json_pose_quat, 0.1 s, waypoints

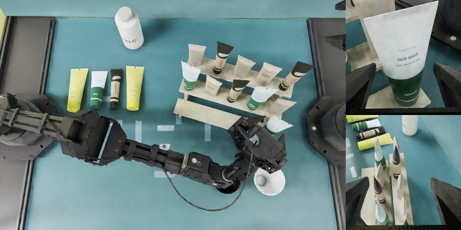R 90 -254 404, 33 80 -50, 92 -39 0, 62. L -14 -242 99, 65 -68 -34, -73 -69 -2, 60. Camera -173 -2 778, 27 3 -96, 2 -100 -3
{"right": {"position": [0.090, -0.254, 0.404], "rotation": [0.276, -0.723, -0.479, -0.414], "gripper": 0.062}, "left": {"position": [-0.014, -0.242, 0.099], "rotation": [0.221, 0.749, -0.328, 0.532], "gripper": 0.060}}

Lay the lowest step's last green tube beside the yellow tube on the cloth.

{"right": {"rotation": [0.277, -0.723, -0.479, -0.414]}, "left": {"position": [-0.014, -0.242, 0.098], "rotation": [0.227, 0.750, -0.326, 0.529], "gripper": 0.025}}
